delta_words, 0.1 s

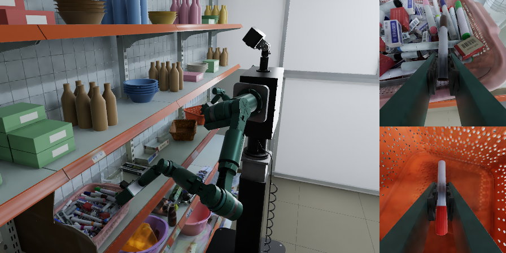R 101 733 2292, -52 77 38, 58 -1 82, 13. L -288 689 994, -63 71 31, 44 0 90, 14. Camera 779, 0 34 94, 100 0 0

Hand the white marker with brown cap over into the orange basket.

R right 1 down 3 away 1 tipaway 0 close 13 L tipaway 0 close 14
